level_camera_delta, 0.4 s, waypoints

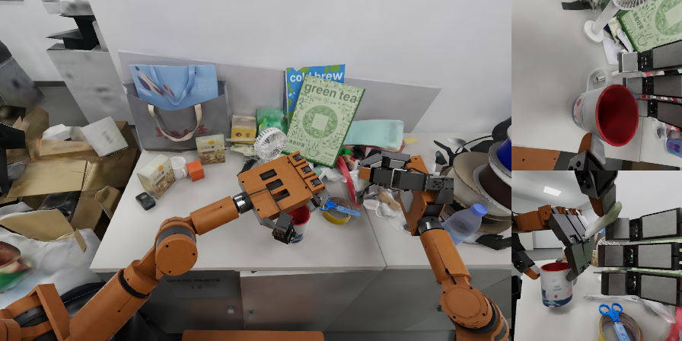R 251 422 403, -100 3 5, -5 -81 -59, 11, tips -134 -61 123, -116 -78 115, -87 -99 113, -67 -125 102. L 104 543 348, -4 100 3, 29 -2 96, 52, tips -131 54 134, -160 130 125, -128 151 126, -92 164 116. Base. Head 0 46. Camera 656, 1 72 69, 100 -1 0

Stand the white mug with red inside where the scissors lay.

R500500500500500500499t500500500i500500500m499499500r499499500 L513504495500497500499t500500500i499500500m500500500r501499500 B500500500 E500500
